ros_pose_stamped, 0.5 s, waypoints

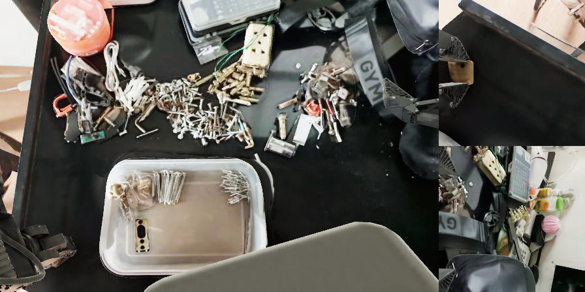R 374 -330 157, 79 22 -58, 26 -97 -1, 108. L 196 290 29, 0 0 -100, 30 -95 -1, 29. Camera 142 21 802, 24 -5 -97, -19 -98 0
right_pose: {position: {x: 0.3739, y: -0.3303, z: 0.1572}, orientation: {x: -0.881, y: -0.113, z: -0.455, w: 0.066}}
right_gripper: {position: 0.1080}
left_pose: {position: {x: 0.1960, y: 0.2902, z: 0.0294}, orientation: {x: -0.988, y: -0.153, z: 0.001, w: 0.002}}
left_gripper: {position: 0.0293}

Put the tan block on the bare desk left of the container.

left_pose: {position: {x: 0.1959, y: 0.2904, z: 0.0252}, orientation: {x: -0.988, y: -0.155, z: 0.002, w: 0.002}}
left_gripper: {position: 0.0504}
